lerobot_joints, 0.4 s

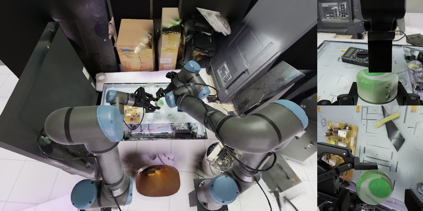R joints -63 -103 -108 -50 118 21, 512 -57 198, -6 47 -88, 11 -87 -47, 76. L joints -87 -111 -125 -25 30 80, 510 -31 162, 12 -88 -47, -99 -13 0, 54. Camera -88 6 1106, 53 -4 -85, -3 -100 2
{"right_j1.pos": -63.0, "right_j2.pos": -103.1, "right_j3.pos": -108.1, "right_j4.pos": -49.8, "right_j5.pos": 117.7, "right_j6.pos": 21.4, "right_grip.pos": 87, "left_j1.pos": -86.6, "left_j2.pos": -111.2, "left_j3.pos": -125.2, "left_j4.pos": -24.7, "left_j5.pos": 29.6, "left_j6.pos": 79.8, "left_grip.pos": 62}

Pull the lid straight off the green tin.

{"right_j1.pos": -61.8, "right_j2.pos": -104.7, "right_j3.pos": -109.0, "right_j4.pos": -46.7, "right_j5.pos": 117.5, "right_j6.pos": 22.8, "right_grip.pos": 83, "left_j1.pos": -86.6, "left_j2.pos": -111.2, "left_j3.pos": -125.2, "left_j4.pos": -24.6, "left_j5.pos": 29.6, "left_j6.pos": 79.8, "left_grip.pos": 16}
